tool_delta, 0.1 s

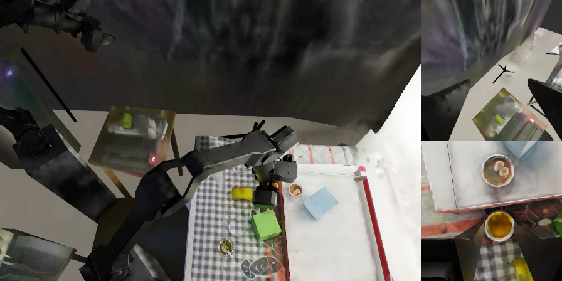R 183 773 307, 34 94 -7, -20 0 -98, 37. L -307 500 672, 60 63 50, 63 1 -78, 86. Camera 790, 0 86 52, 100 0 0

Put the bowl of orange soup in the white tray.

R508501479500500500463 L500500500
